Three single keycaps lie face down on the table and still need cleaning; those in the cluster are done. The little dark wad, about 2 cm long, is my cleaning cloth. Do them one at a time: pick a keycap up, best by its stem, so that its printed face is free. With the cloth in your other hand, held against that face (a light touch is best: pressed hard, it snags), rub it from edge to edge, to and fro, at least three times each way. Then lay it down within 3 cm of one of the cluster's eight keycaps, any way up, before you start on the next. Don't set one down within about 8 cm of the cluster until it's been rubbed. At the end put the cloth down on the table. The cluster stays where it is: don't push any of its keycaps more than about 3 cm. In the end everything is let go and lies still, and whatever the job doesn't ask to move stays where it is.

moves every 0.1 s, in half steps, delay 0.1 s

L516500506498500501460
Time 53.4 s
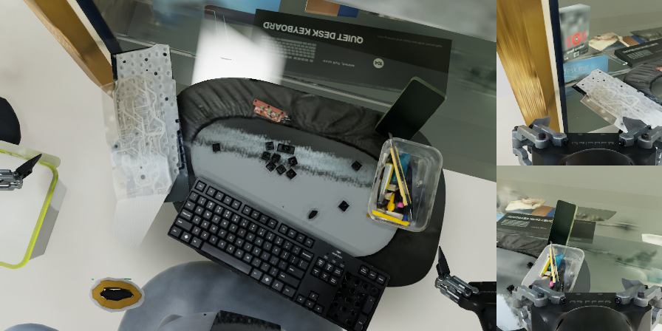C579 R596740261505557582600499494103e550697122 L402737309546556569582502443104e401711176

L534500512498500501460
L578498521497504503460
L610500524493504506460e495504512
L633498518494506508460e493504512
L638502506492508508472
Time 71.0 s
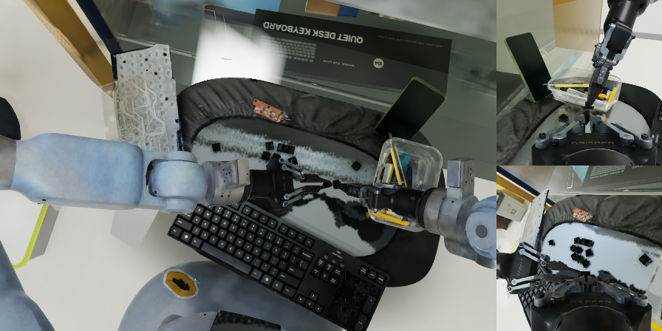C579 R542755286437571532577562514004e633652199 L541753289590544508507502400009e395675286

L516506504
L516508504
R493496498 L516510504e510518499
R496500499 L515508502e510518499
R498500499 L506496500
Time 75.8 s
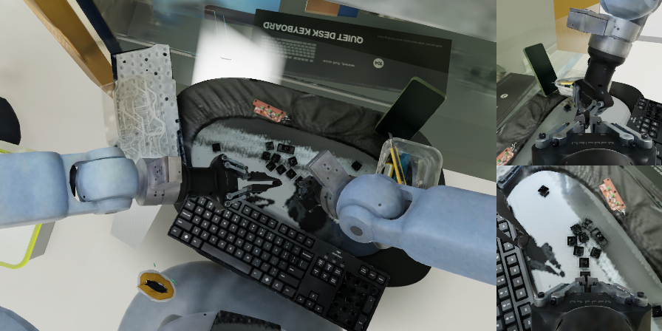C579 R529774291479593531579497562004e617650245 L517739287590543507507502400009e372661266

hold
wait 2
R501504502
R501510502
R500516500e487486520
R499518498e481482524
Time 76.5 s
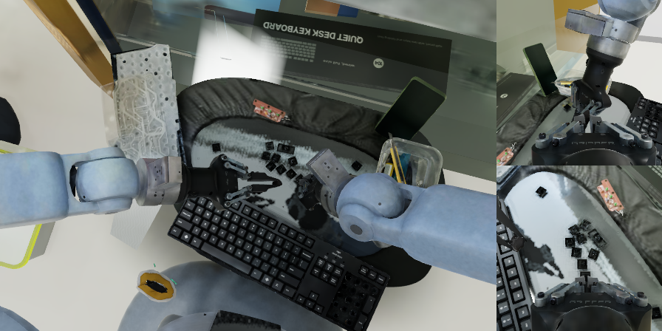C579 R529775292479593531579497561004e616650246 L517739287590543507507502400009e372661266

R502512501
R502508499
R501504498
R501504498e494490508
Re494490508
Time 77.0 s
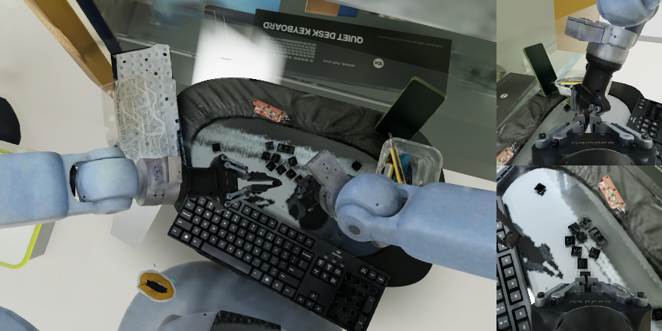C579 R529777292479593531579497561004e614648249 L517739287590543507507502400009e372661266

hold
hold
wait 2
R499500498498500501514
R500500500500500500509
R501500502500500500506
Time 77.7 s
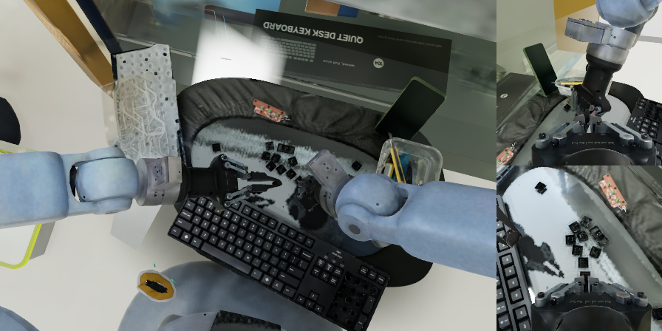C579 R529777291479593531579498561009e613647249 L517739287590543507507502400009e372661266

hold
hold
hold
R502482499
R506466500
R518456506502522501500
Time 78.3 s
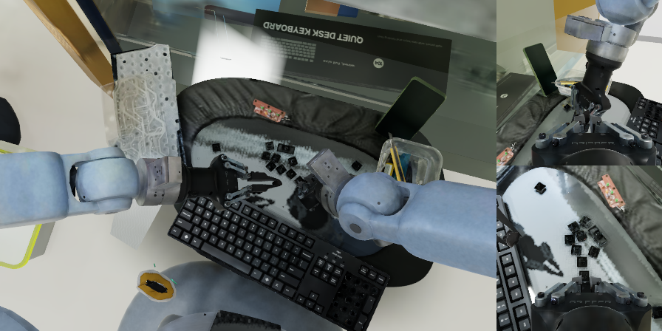C579 R530775291479593530579498561013e614646249 L517739287590543507507502400009e372661266

R529456507501544502500
R530468502501554502500e515502479
R531476506502558499500e511514487
R533486501500558500500
R532492504501558502500
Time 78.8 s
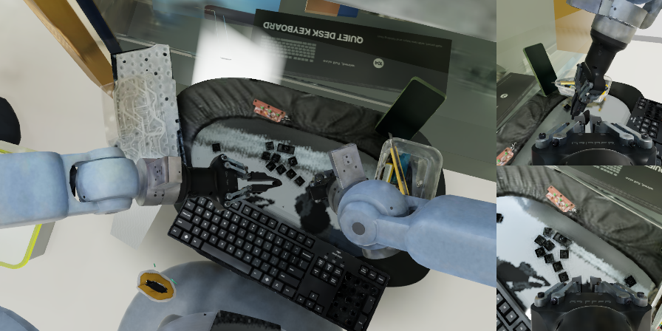C579 R538767294495593537598497521013e618646244 L517739287590543507507502400009e372661266

R535498505501560502500
R534500503499560502500
R534506503498560501500e496548501
R534510510500560500500e491552505
R530518504501558502500
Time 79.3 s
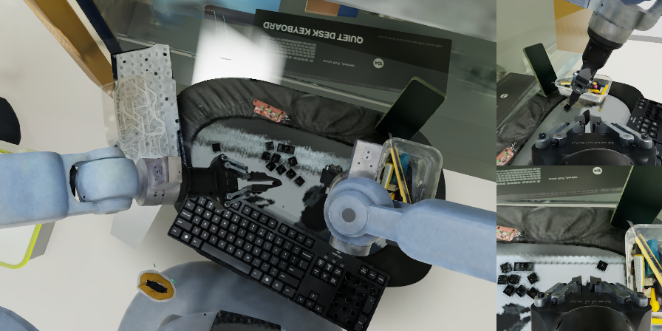C579 R548766295516593534593497464013e617655244 L517739287590543507507502400009e372661266

R531518508500556500500
R524520506500548500500
R519520507500538500500
R513522501498522501500
R509518502500510500500
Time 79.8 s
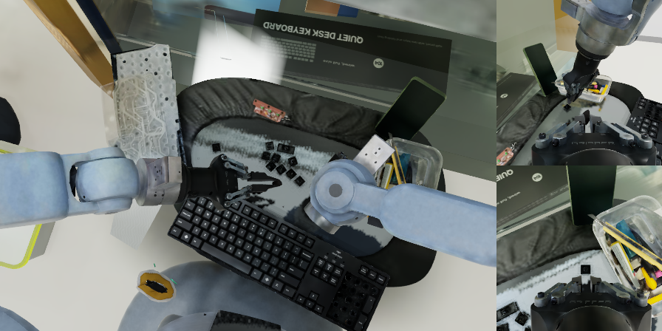C579 R553771297528593525570498429013e614662247 L517739287590543507507502400009e372661266

R504510499e494494508
R500504500e496490509
hold
hold
hold
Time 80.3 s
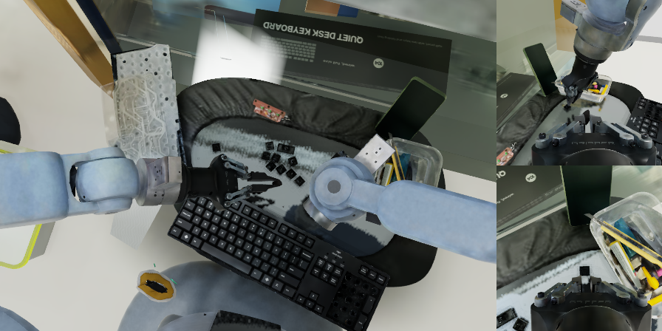C579 R554773298529593524568498427013e613662248 L517739287590543507507502400009e372661266

hold
R505504505
R509508510
R511514511
R510520508
R507518502
R502512499
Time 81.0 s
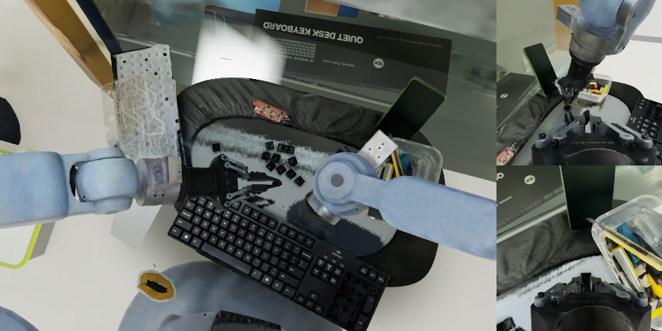C579 R556776300529593524568498427013e613663248 L517739287590543507507502400009e372661266

R499506498
R499504498
hold
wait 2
R499502498500498500487
R500500500500500500487
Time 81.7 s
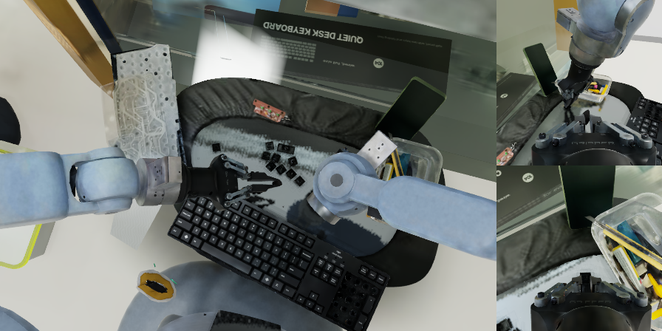C579 R556777300529593524568498427009e613664248 L517739287590543507507502400009e372661266

R499500498500500500495
hold
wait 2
R499482496
R497462495
R485446490506482513496
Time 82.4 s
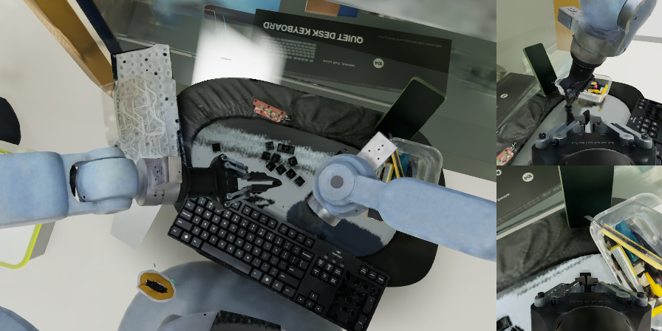C579 R556775299529593524568497427004e614662245 L517739287590543507507502400009e372661266

R476440481511464526496
R478446471515454533496
R473454470516450537496
R476464465514450536496 L513512501
R480466470516450535496 L527524501
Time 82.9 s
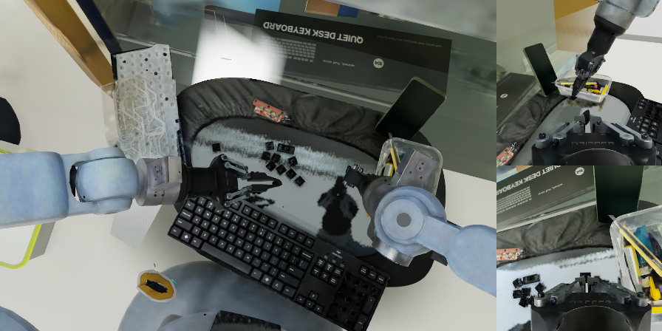C579 R549762294491592539587526459004e628654220 L517739287590543508507502400009e373663267

R482474472516452537496e520494381 L559552503
R487480476514452538496e510502413 L582570505
R495490483510460530496 L583566502
R502494491511466524496 L576558506e567572532
R501500496509476516496 L553536506e543554515
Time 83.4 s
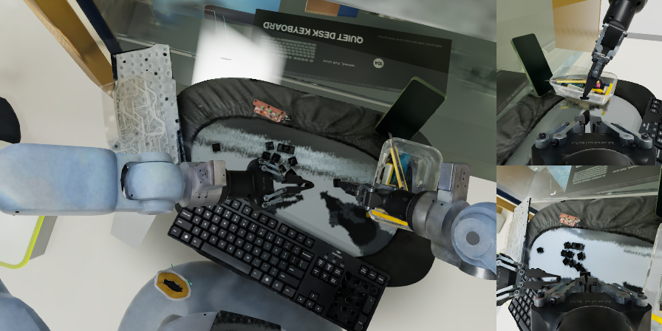C579 R542754287445575536581558505004e633652198 L534752288590543507507502400009e386674279

R508508500503488510496 L535520505
R502504499501494504496 L516508504
R504504501 L505504503
hold
hold
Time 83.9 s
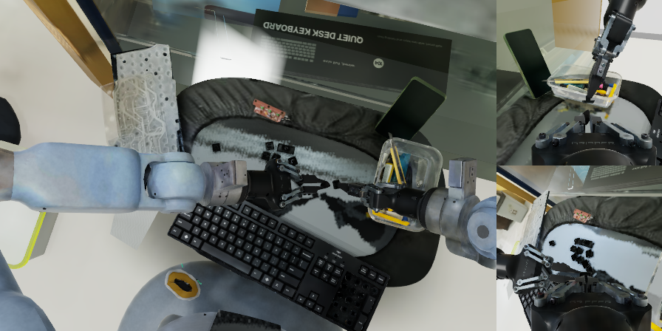C579 R542755286437570533577563514004e633653199 L540756289590543507507502400009e393681281

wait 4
L510496499
L520492499
L515488500
L504484501
L496484499
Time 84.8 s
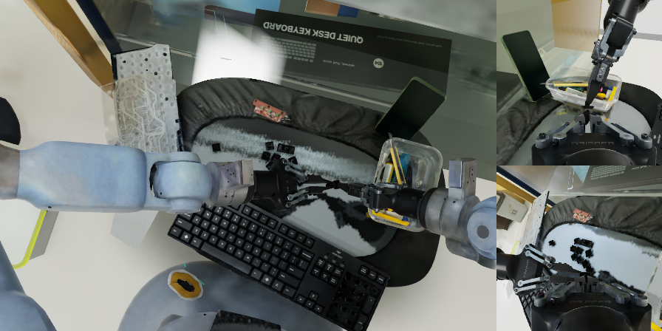C579 R542755286437570533577562514004e633653199 L543755288590544507507502400009e394681282

L491484498
L499490502
L509498504
L516504504
L516506504
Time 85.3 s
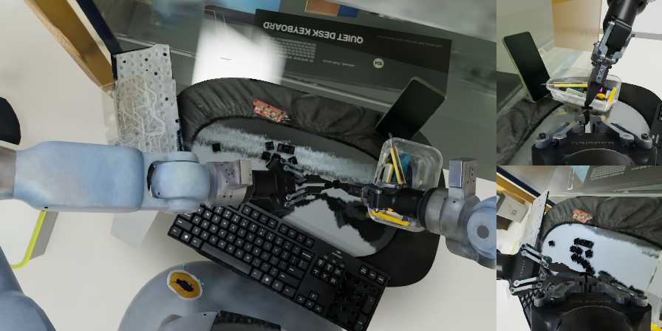C579 R542755286437570533577562514004e633653199 L542754288590544507507502400009e393681282

L514506505
L514506505
L505496503
L496488501
L489484499e484498488
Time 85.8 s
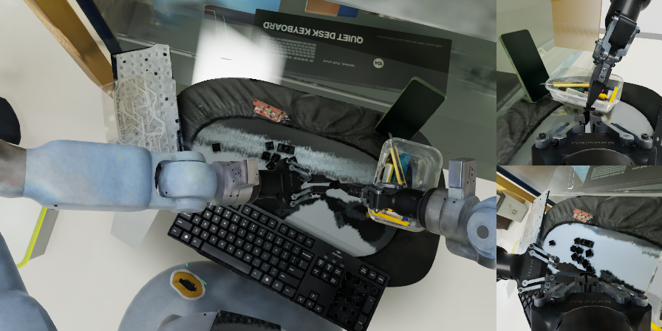C579 R542755286437570533577563514004e633653199 L544756289590544507507502400009e396682283

R505502503 L489484499e482498486
R507504504 L489482499
L491484496
L499492498
L511498501
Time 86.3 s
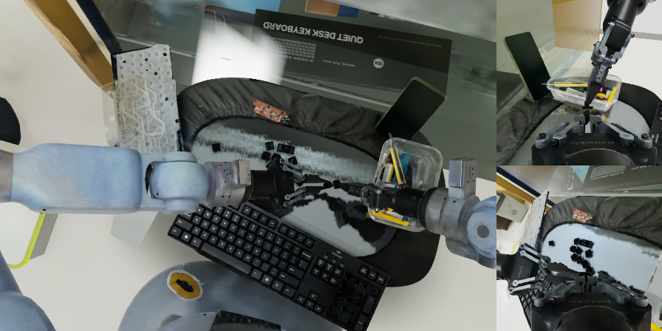C579 R542755286437570533577562514004e633653199 L541753288590544507507502400009e392681280

L516504504
R496498499 L516506504
R495496497 L514508505
R496498499 L514506505
L505496503
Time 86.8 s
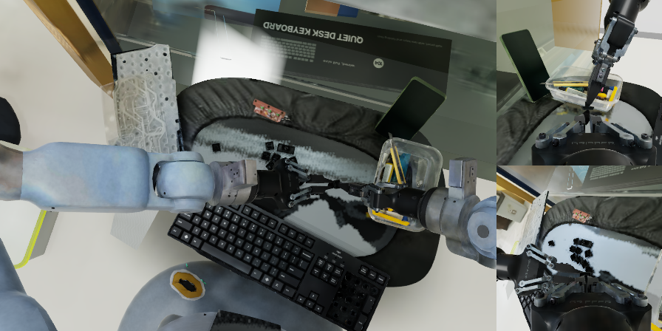C579 R542755286437570533577562514004e633653199 L544756289590544507507502400009e395683281

L496488501
L489486499
R506502500 L489484499
R509504502 L489482497
R504502501 L489482497
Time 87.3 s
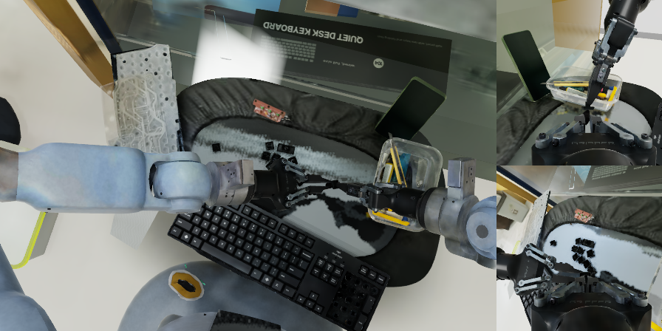C579 R542755286437570533577563514004e633653199 L542754289590544508507502400009e393682281

L499492498
L511500501
L516506504
R498498499 L516508504
R495498497 L514508505e510516497
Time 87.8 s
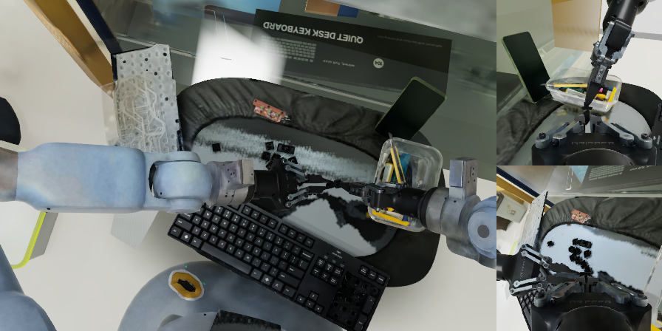C579 R543755287437570533577562514004e633653199 L543754289590544507507502400009e394682281

R498498499 L514506505e508516498
L504496501
L496488499
L489486497
R504502501 L489484497
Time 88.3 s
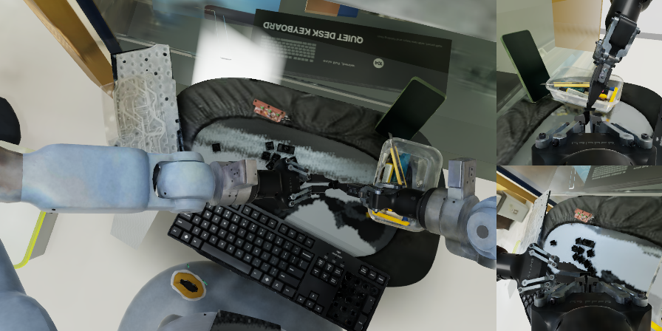C579 R541754286436570533576563515004e633653199 L544755289590544507507502400009e394684280

R507504502 L489482497
L489484497
L500492500
L511500501
L516506504
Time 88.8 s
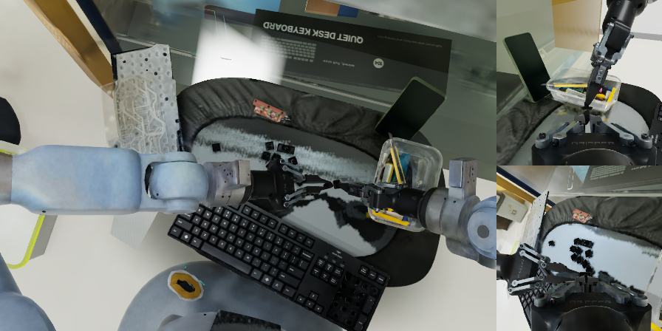C579 R542755286437570533577562514004e633653199 L542753288590544507507502400009e392682280

R496498499 L514508505
R493496498 L514508505
R496498499 L514508505
L505498503
L496488499
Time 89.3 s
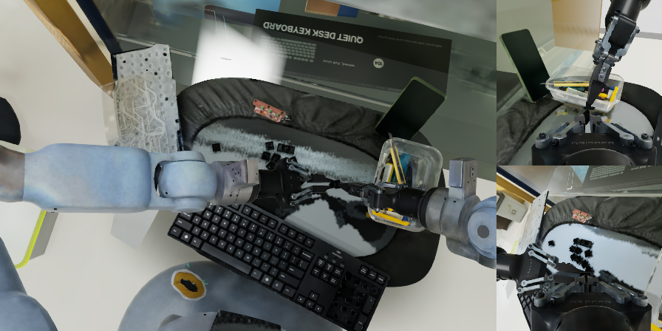C579 R542755286437570533577562514004e633653199 L545756289590544507507502400009e395684281

L489484497
R504502501 L489482497e482496488
R509504502 L489484497e482498486
L491484496
L502494499
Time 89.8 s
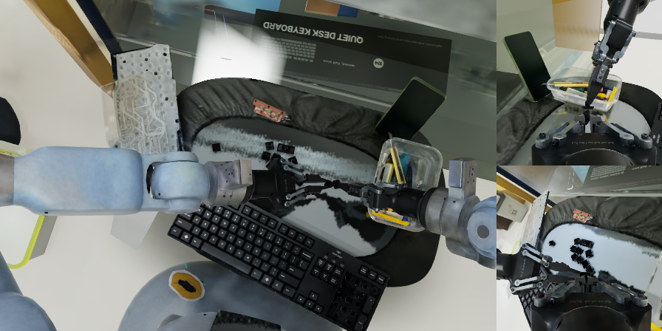C579 R542755286437570533577562514004e633653199 L542754289590544508507502400009e392684279

L513502503
L511504501
R494496500
R494498500
L502496499
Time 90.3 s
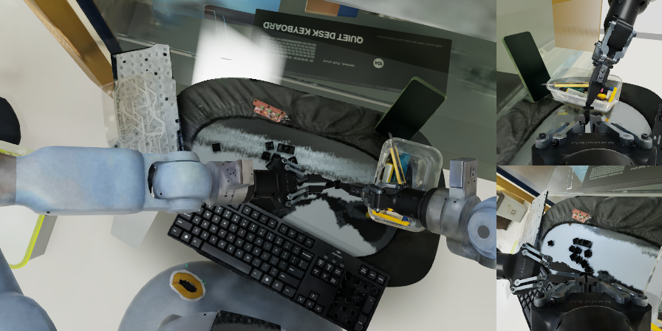C579 R543755286437570533577562514004e633653199 L543754289590544508507502400009e392684279

L502496499
L502496499
L502496499
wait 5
L481494499
L463492500
R499502502502498493496 L424484502
R494502508502496485496 L391480504
R480506520506488469496 L376478508e409438423
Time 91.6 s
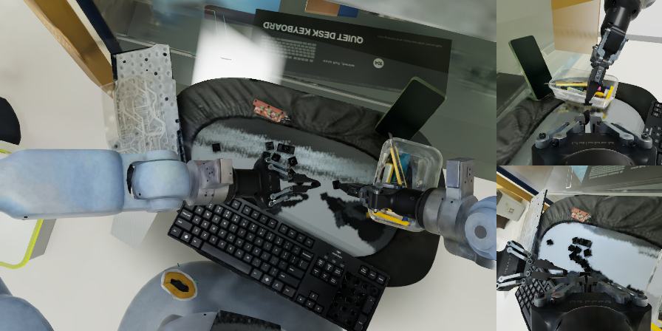C579 R542756286439572533579560515004e633653201 L532750289590542507507502400009e384678273

R471510531509484458496 L377474506e417438415
R460514536511482456496 L376476508
R460522538510482454496 L376478510
R462530537511482456496e457494632 L375482513
R463534539511482456496e442492638 L374482517
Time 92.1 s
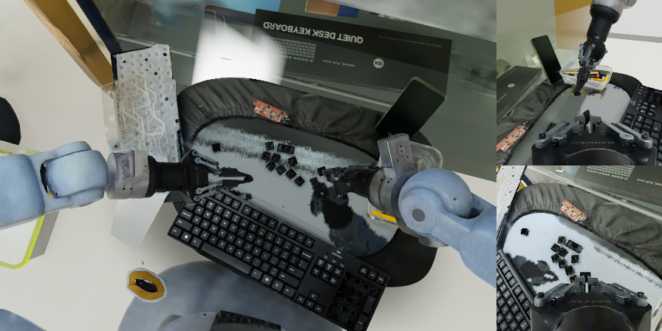C579 R536763295468589533593523530004e628654222 L501742290590542506506502400009e365660253

R474542534507486463496 L371486522
R477544531505490474496 L370490525
R494542518502496485496 L384498523
R498534509e477496531 L400502521
R506522509e487486520 L429504515
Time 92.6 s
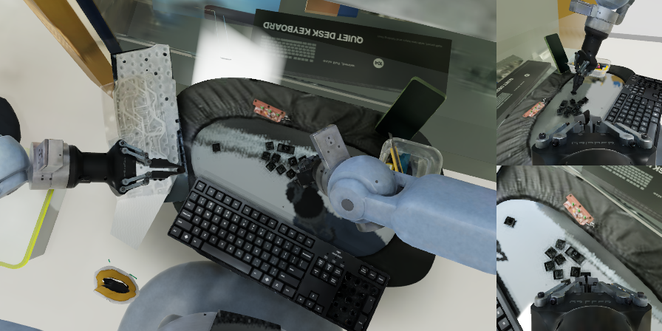C579 R530773301486593535592499540004e616656246 L472737292591542506506502400009e359646238

R508512506 L452506513
R505510505 L475506507
R505510503 L487506506
R505506503e492486510 L493504504
R505504503e491480513 L493504504
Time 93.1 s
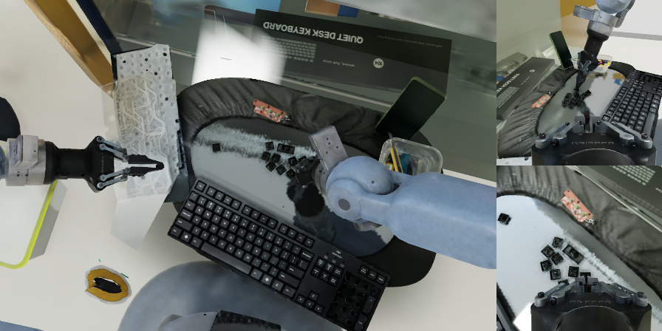C579 R530776301487593535592499539004e614655249 L465737294590543507507503400009e358644235

R506500507 L492506502
R505500505 L492506502
R503500505 L492506502
R503498505 L492506502
R503498503 L492506502
R503498503 L494506502
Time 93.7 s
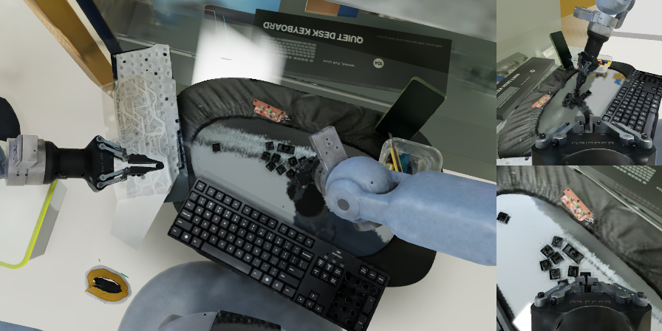C579 R530776302487593535592498540004e612653250 L465737294590543507507503400009e358644235

R503498503 L496504501
R503498503
R503498503
R503500503
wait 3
R502500501500500500514
R502500499500500500509
R502500501500500500506
hold
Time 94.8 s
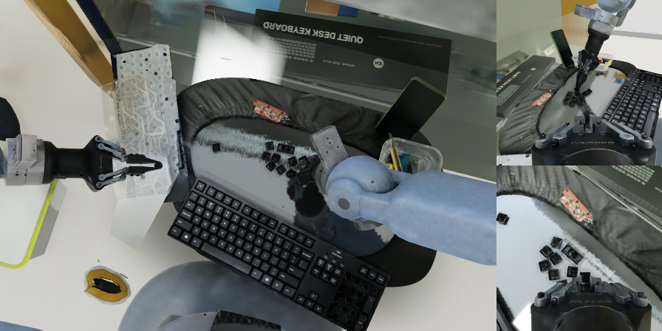C579 R531776302487593535592498539012e612653250 L464738294590543507507502400009e358643235

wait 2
R496482501
R492464500
R449448501507508502500
R412442503509516504500
R376462494510518506500
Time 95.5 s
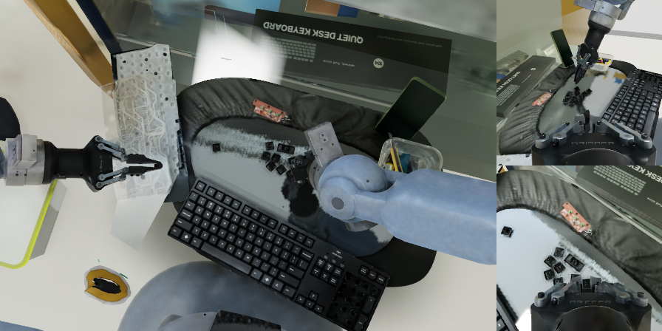C579 R526769303489592538594497534013e610653253 L464738294590543507507502400009e358643235

R373484499512522505500
R371508491510522506500e406594558
R380516499509522504500e400604543
R402530499505518505500
R425532508507514504500
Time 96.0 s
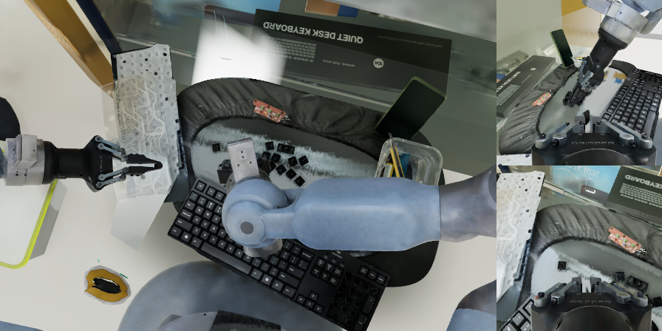C579 R495767304495587549599498514013e588669267 L464738294590543507507502400009e358643235

R461530508504510501500
R476524502
R495512503
R498504501e500514494
Re503512495
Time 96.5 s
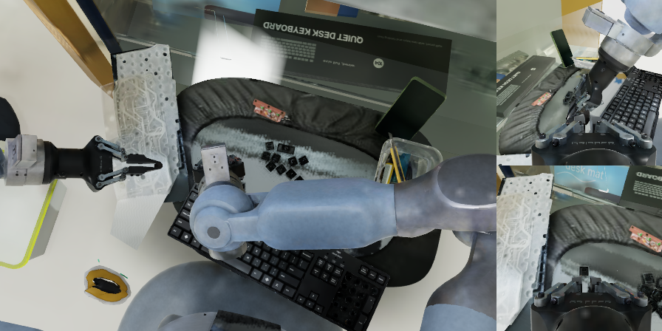C579 R486772305497586552600498509013e578677270 L464738294590543507507502400009e358643235

hold
hold
hold
R497502505
R498504509
R494504510
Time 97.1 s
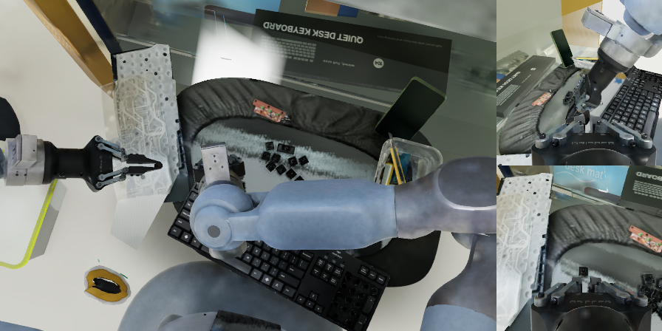C579 R487773306497586552600498508013e578678269 L464738294590543507507502400009e358643235

R495504505
R495506505
R496508507
R496508507
R497506505e500516494
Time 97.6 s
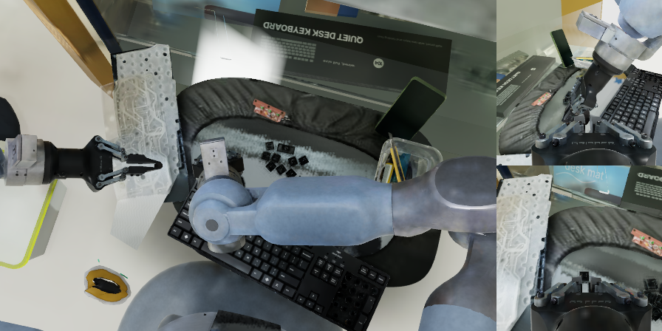C579 R486774308497586552600498508013e578679269 L464738294590543507507502400009e358643235

R497508503e502518491
R499512502
R499512504
R499508502
R498506499
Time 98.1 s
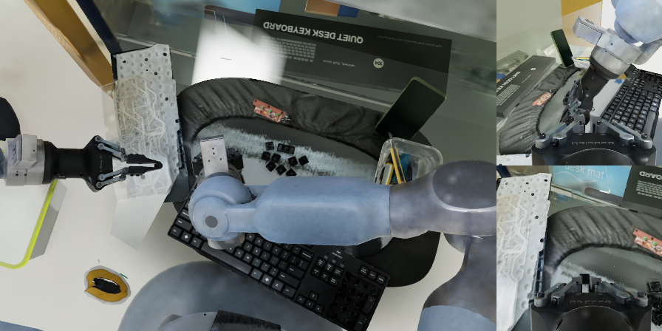C579 R486776309497586552600499508013e577681268 L464738294590543507507502400009e358643235

R497506497
R497508497e502516491
R499508498e504518491
R499508498
R500508500
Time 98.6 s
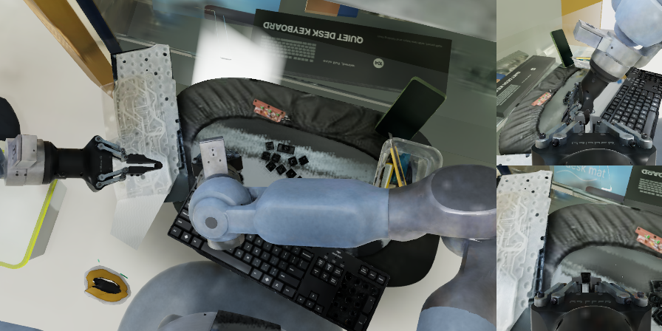C579 R485778309497585552600499508013e577683267 L464738294590543507507502400009e358643235

R501510498
R500500500
R500500500
hold
hold
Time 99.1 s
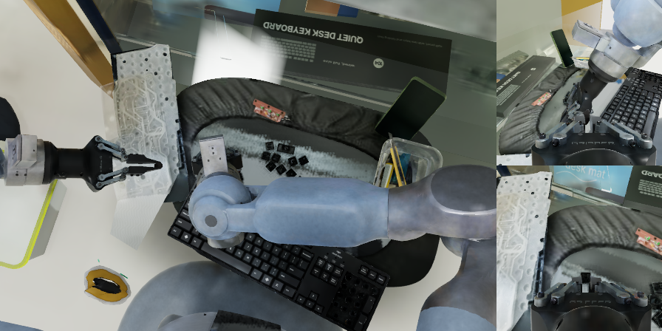C579 R485778310497585552600499508013e577684267 L464738294590543507507502400009e358643235

hold
hold
R499502498502500499487
R499500498502500499487
R499502498500500500494
hold
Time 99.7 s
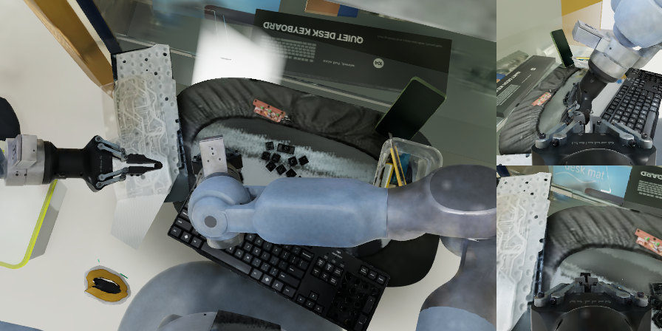C579 R485778310497585552600498508004e578683267 L464738294590543507507502400009e358643235

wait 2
R503484495
R506466492
R535440482502498506496 L516500500
R560428467501498512496 L534502497
R577438455500498523496e638472420 L578506489
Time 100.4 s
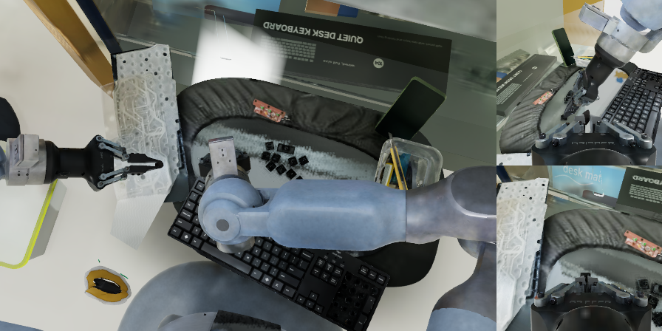C579 R491770307495585552600501508004e586680263 L466739295590544508508502400009e359645236

R575450447499494533496e654478380 L606512486
R586466444497496536496 L625514479
R587468448500496537496 L625518479
R590476451500496537496 L627522478
R595484454497498536496 L625524479
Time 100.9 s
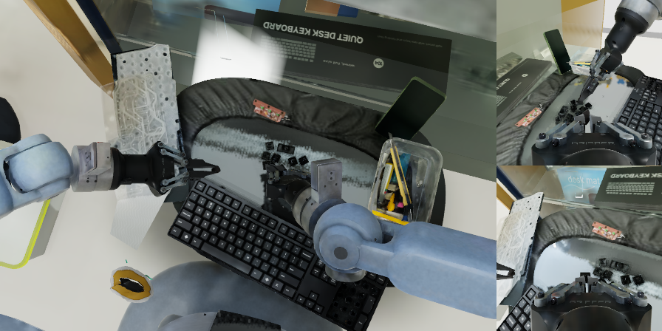C579 R512760296467580550594532512004e621670231 L493744293589544509509503400009e363657249

R599488461499498533496e553454328 L623526479e546592556
R605492468499498533496e531460347 L621526480e552600548
R598496480499500527496 L621526486
R594500494499502519496 L619528489
R562500500499500513496 L604526493
